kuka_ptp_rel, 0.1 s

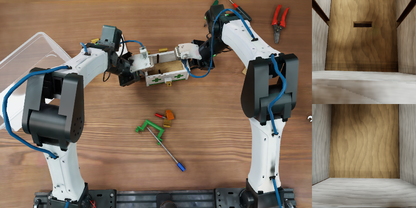R joints 10 141 113 -62 -28 -91, 450 -98 19, -7 47 -88, 98 17 1, 16. L joints -13 126 81 -31 31 64, 419 75 14, 11 -55 -82, -98 -18 -1, 0. Camera 62 27 786, 31 0 -95, -2 -100 0

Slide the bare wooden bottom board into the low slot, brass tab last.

R: PTP_REL {A1 0.06, A2 -0.41, A3 -0.74, A4 0.27, A5 0.11, A6 0.03}
R: GRIP(11.5)
L: PTP_REL {A1 -0.05, A2 -0.40, A3 -0.65, A4 0.22, A5 -0.02, A6 -0.05}
